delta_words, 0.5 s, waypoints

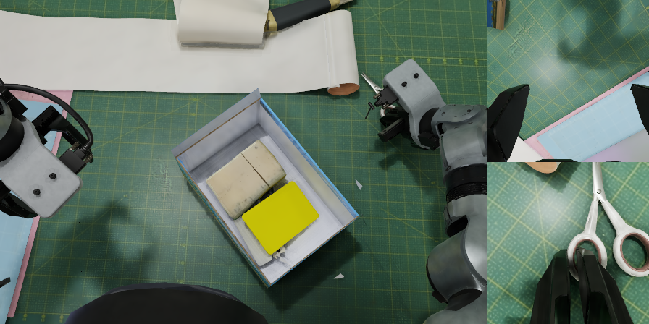R 222 683 270, -30 85 44, 83 0 56, 5. L -215 543 133, 19 96 -18, -67 -1 -74, 81. Camera 695, 0 96 28, 100 0 0

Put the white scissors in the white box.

R left 8 up 32 near 9 tipnear 1 ccw 2 tipright 1 close 5 L right 0 open 1
